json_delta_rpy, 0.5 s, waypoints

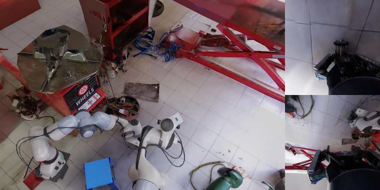R 349 -432 -99, 49 -1 -87, -1 100 -2, 88. L 397 -206 -674, -5 -14 -99, 19 97 -15, 33. Camera -377 -455 1252, 55 16 -82, 28 -96 0

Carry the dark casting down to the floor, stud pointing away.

{"left": {"position": {"x": 0.0, "y": 0.1, "z": -1.1}, "rotation": {"roll": 0.0, "pitch": 0.0, "yaw": -0.4}, "grip": 0.64}}
